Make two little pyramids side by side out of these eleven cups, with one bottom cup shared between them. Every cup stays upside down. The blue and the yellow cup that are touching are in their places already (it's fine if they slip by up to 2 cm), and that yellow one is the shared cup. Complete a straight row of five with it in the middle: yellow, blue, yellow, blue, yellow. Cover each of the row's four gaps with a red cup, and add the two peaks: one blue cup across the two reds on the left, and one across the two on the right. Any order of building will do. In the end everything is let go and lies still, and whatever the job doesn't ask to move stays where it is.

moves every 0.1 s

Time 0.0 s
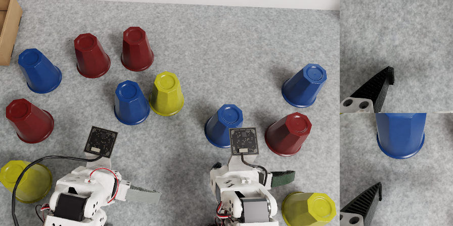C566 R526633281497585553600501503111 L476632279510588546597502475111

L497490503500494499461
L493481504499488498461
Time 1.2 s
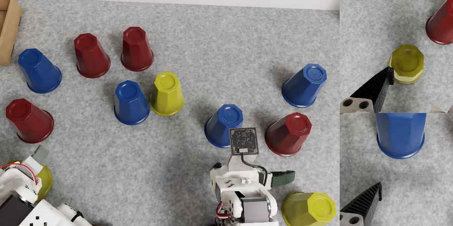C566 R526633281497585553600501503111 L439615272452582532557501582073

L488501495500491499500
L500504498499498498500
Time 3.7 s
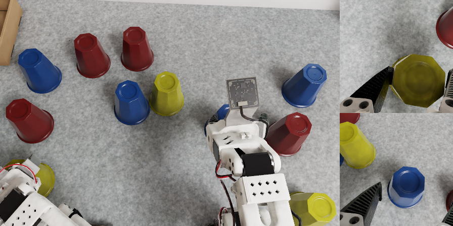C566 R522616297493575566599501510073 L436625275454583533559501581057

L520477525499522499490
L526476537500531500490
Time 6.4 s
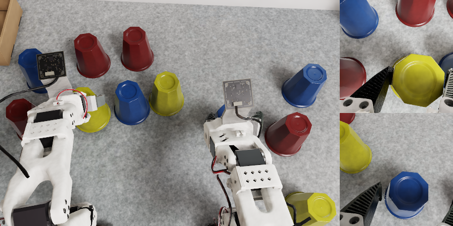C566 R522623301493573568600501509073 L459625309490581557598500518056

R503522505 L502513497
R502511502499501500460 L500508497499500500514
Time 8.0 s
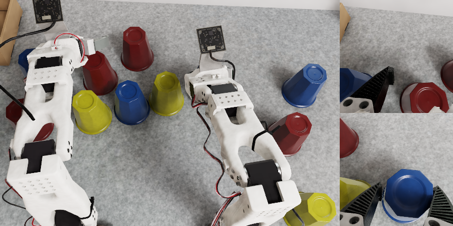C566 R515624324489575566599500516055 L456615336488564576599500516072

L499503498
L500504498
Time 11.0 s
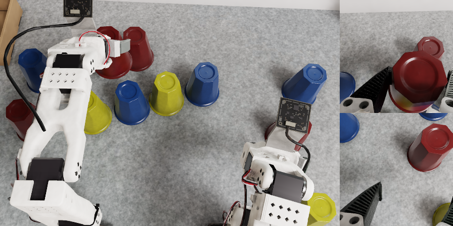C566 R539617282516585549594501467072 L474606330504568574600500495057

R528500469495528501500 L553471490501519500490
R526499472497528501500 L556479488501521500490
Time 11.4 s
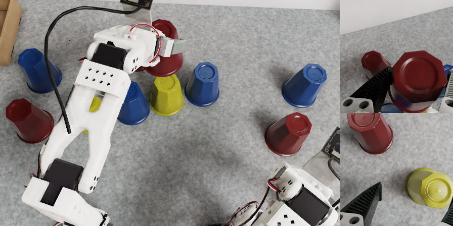C566 R550617270533588534571501430072 L498599325526566571594499466057

R520496479499523500500 L537521489497513501490
R515497484500518500500 L519527492497507501490
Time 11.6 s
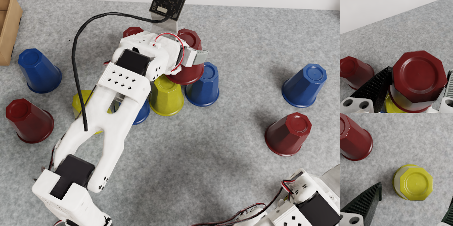C566 R554616265538588528559501419072 L505602324532565568591499458057

R507499492500508500500 L505517495497502501490
R501501499 L499502498500500501490
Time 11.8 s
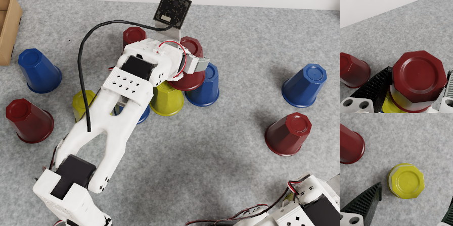C566 R555616264539588527555501417072 L506605323533566567590499457057

L497499500
L498501500
L499502499
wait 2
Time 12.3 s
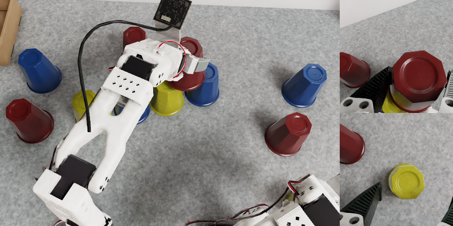C566 R555616264539588527555501417072 L506605323533566567590499457057

L499502499
L499502500
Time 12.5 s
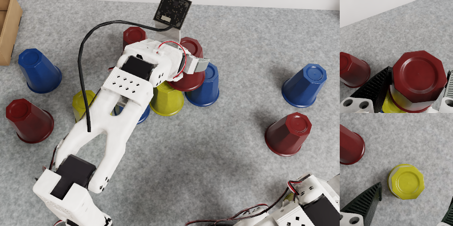C566 R555616264539588527555501417072 L506605323533567567590499457057

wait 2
L499505499
L499509500
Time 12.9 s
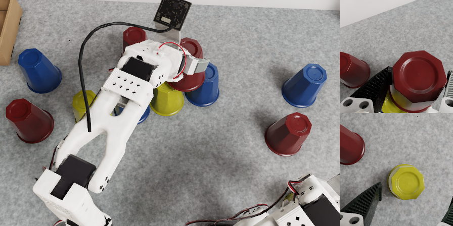C566 R555616264539588527555501417072 L506606323533566567590499457057

L500511500
L500510500
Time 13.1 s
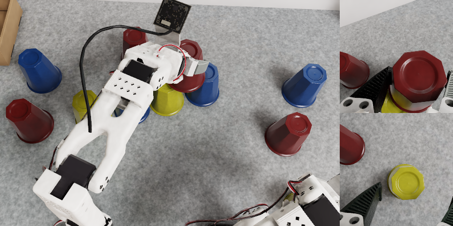C566 R555616264539588527555501417072 L506607324533565568590499457056

L498507499499500500514
L498504499499500501507
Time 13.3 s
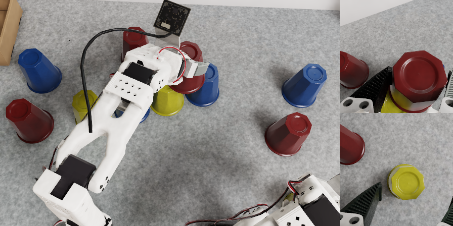C566 R555616264539588527555501417072 L506608323533566568590499457060

L493493499499498500500
L487482499500496500500
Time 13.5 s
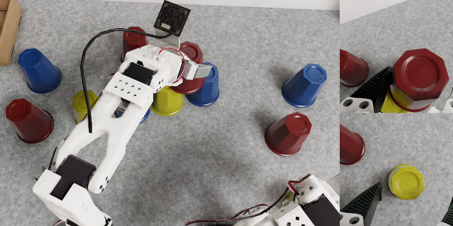C566 R555616264539588527555501417072 L505608323532567567590499457063

L473474513502490499509
L460467529506483498509
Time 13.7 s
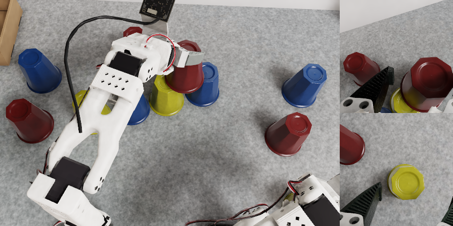C566 R555616264539588527555501417072 L498600327527563573594499465068

L459487530506483498506
L464512526504486499500
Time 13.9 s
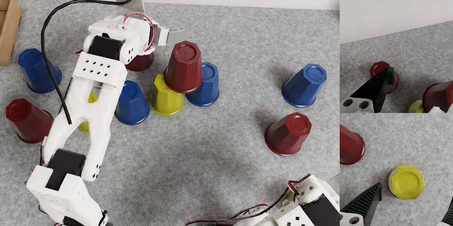C566 R555616264539588527555501417072 L490597333520559579597499476071

L468536517503489499500
L470555508502490500500
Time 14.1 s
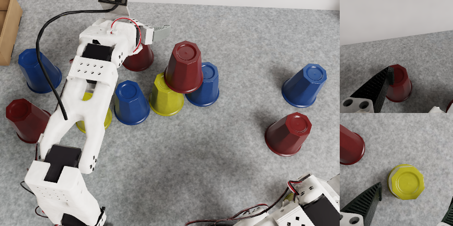C566 R555616264539588527555501417072 L484605337514554583599500484071

L474548503498491500500
L477531504497492500500
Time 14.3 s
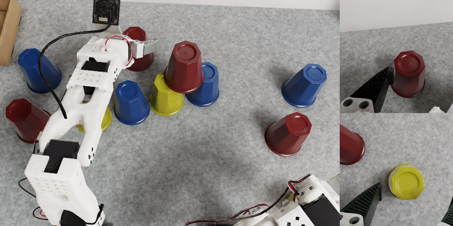C566 R555616264539588527555501417072 L479614338509555583599500489071

L489511503500496500500
L499503500
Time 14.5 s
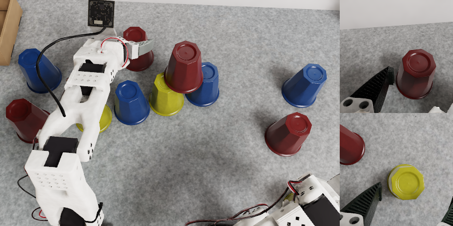C566 R555616264539588527555501417072 L477615339507555583600500491071

hold
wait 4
R503516501499501500500 L507511507500502500500
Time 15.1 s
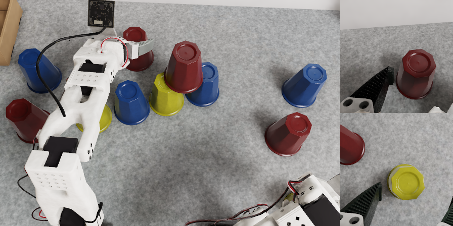C566 R556617265540588527555501417072 L478616339507555583600500491071

R506533501499502501500 L513521514500504500500
R504531499499502502500 L510524516
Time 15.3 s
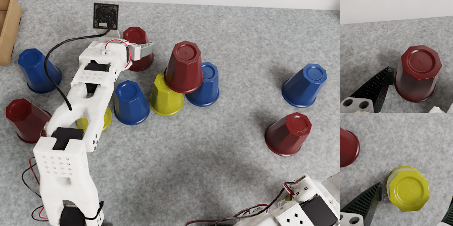C566 R557624265540588526555501416072 L479622342508557582600500491071

R502522499 L510519516
R501512500500501500460 L506514512
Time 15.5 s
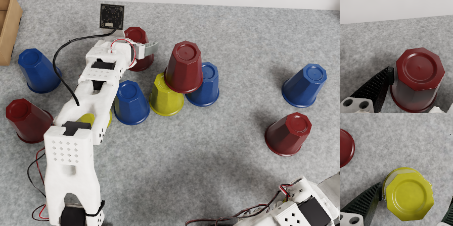C566 R558627265541587527554500416067 L480625345509556582599500490071

R499505499499501502460 L504510508
R500502499499501501460 L503504504500501500460
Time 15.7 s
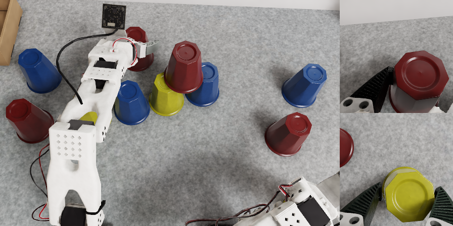C566 R558628265541587527554500416057 L480626347509555583599500490065

R499502499499500501460 L502502501500501501460
R497487501499498501460 L502502500500501500460
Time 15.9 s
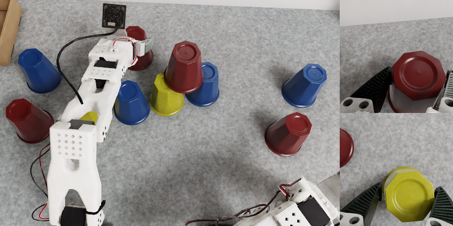C566 R557627265540588526554500416057 L480626347509555583599500489056

R496471504499495501460 L502503499499500500460
R492457518501485499490 L502489495499501500460
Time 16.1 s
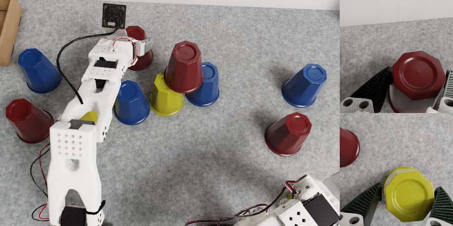C566 R556620267537588528559500419057 L480626347509555583599500489055

R486452530501475499490 L502475491499501500460
R481460539501470500490 L503464485
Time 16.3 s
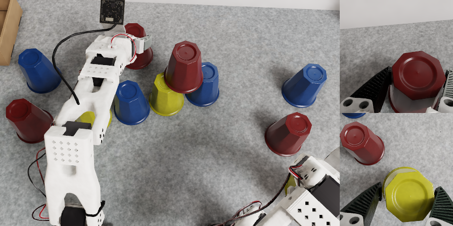C566 R553611274531588535575500433057 L480620345509555583599500489055

R478470546500468500490 L503461481501502500490
R476481550500470500490 L504465476
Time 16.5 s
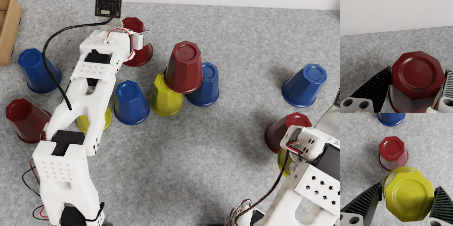C566 R548606284522589541589500454057 L481612341510555583599500488054

R476488552501474500490 L504467473500503500490
R477497554501479500490 L505472469500504500490
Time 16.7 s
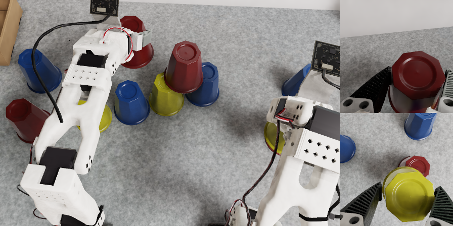C566 R543604295513589544596500471057 L481605335511555583599500487054

R477503555501482500490 L506476466500504500490
R479513554501486500490 L509489463499505500490
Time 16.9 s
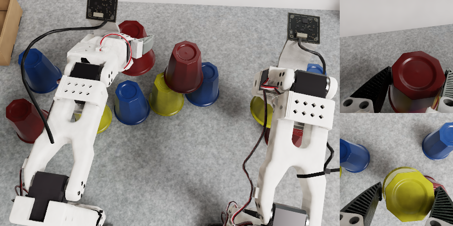C566 R539606307508589545599500484057 L483601327514555582599500484054

R481519553501489500490 L509498461499506500490
R483528547501492500490 L507509473500505500490
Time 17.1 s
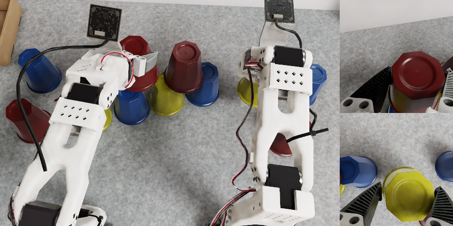C566 R535612318504589545600499491057 L484601320517556581598499480054

R484532545503494500490 L505515486502503500490
R489532527500497501490 L501510495
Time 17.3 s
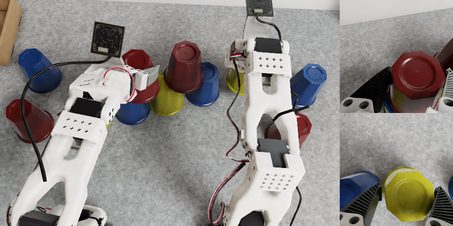C566 R533619326502589546600499496057 L485605318518557580598499479054

R494529512499499501490 L499501499500499500490
R499514504500501501490 L499497501
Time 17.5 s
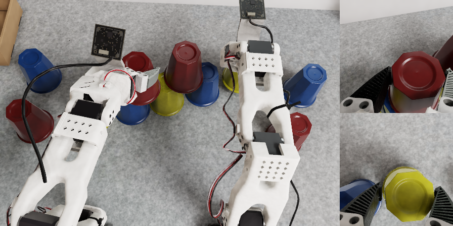C566 R532623329502588547600499496057 L485606317518557580598499478054

R502502500
R501497501
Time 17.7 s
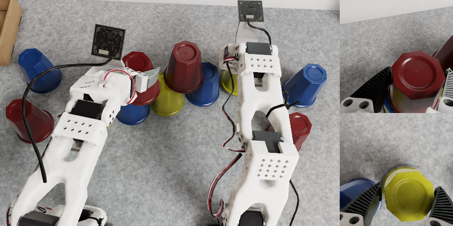C566 R532624328502589546600500496057 L485606317518557580598499478054

R500498500
R500498500
R500498500
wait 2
R497503500 L503503501500501500490
R495508500500499500490 L505505502
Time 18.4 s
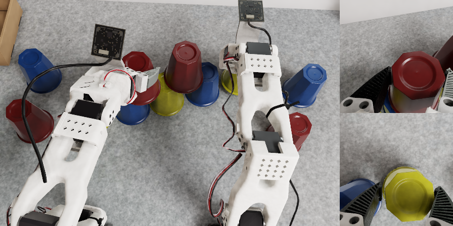C566 R532625329502588547600500496057 L485605318518556581598499478054

R496509500 L503508502
R497510499 L502511500
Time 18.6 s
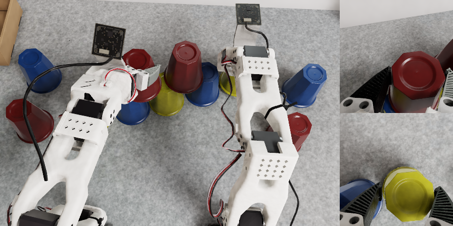C566 R531626329502588547600500496057 L485605318519554582598499478054

R499506500500500500514 L502508499499501501514
R498503499500500500507 L501505499499500501507
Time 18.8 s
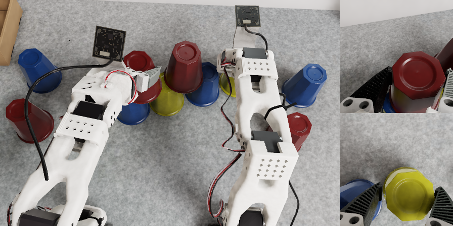C566 R531627329502588547600500496061 L485606318519554582598499478058

R500493494 L494498494498498500500
R502483489501501500500 L488491488498496500500
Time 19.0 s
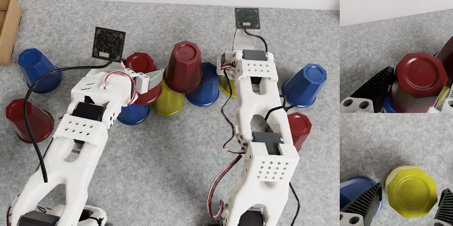C566 R531626327502588548600500496063 L485605317518554582598499478061

R506479482504503500510 L471489479497489500512
R510483475504504500510 L456492473494482501512
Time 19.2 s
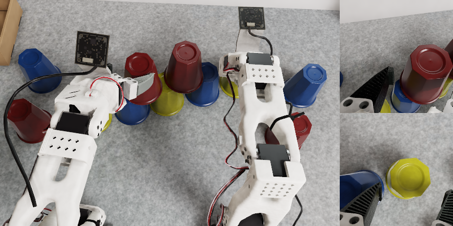C566 R532622323502587550600500496069 L478602312511556582599500488067

R512489473506506500507 L447503475492476501508
R515491472507507500500 L444511478490472500500
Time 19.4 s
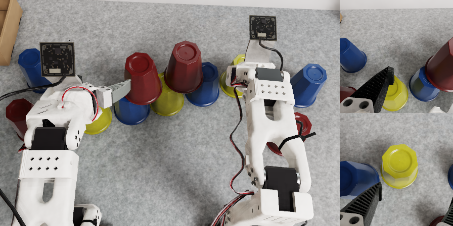C566 R535619317505584554600500491073 L466603307495561579600500507072

R518495469507509499500 L444519482489470498500
R522496468509512499500 L445522485490471497500
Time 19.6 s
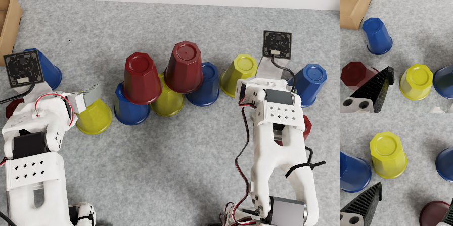C566 R539618311510580559599500484073 L454606304479566572596500528072

R526498466508515499500 L447525487491473497500
R529497466508518498500 L449526489492474496500
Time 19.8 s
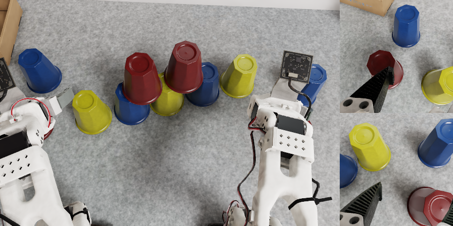C566 R545617304518577562596500472073 L443611301467571562588500547072

R523497469504516499500 L460519491495481497500
R517497472500513500500 L471512493498486499500
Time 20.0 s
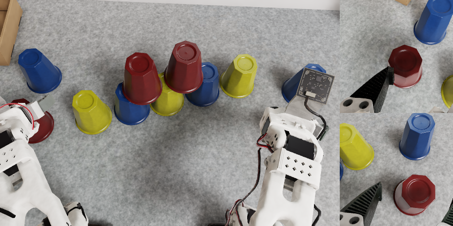C566 R549616298526574562592500461073 L435615299461574555582500557072

R508498485499507500500 L487506497499494499500
R502499498501501500500 L499504498
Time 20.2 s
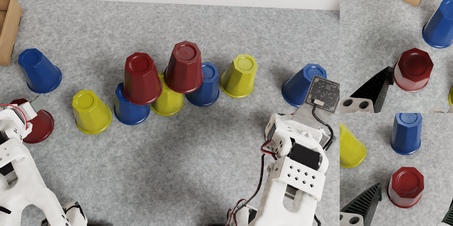C566 R550616296528575561591500458073 L433616299459574554580500560072

L501503499
L500502499
L501502499
L501502500
L500503499
L500502499
L501502500
hold
L500502499
L500503499
L500503499
L501502499
L500502499
R504516505500501500500 L497518505499501499500
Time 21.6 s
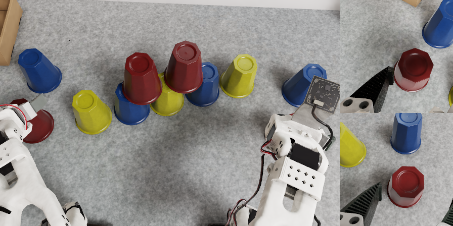C566 R551616296529573562591500458073 L432616300458572555580500560072

R509531510500502500500 L495534512
R507533506497502502500 L498535508497501498500
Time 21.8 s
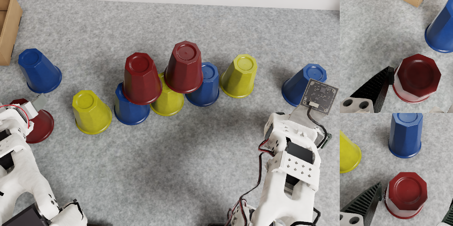C566 R553622299530572562590500457073 L431623302458572555580500560072

R504523503497501502500 L499525504
R502513501498500501460 L499513502499500499460
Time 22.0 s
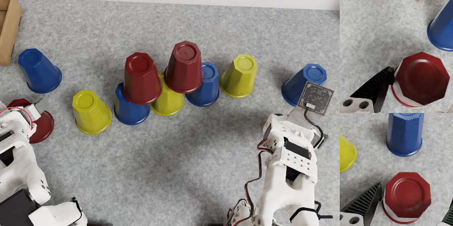C566 R554625300530573562590500456067 L430626303459573554580500560066

R500507499498500501460 L500506500499500499460
R500504499499500501460 L501503499499500500460
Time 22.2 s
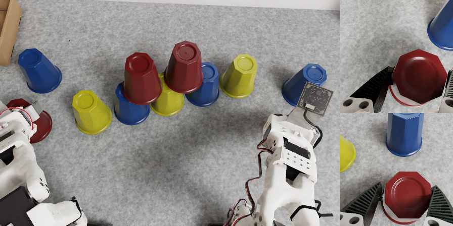C566 R554626300530572562590500456053 L430627303459573554580500560057

R500504498498500501460 L501504499499500499460
R493489503498496501460 L504488500499502499460
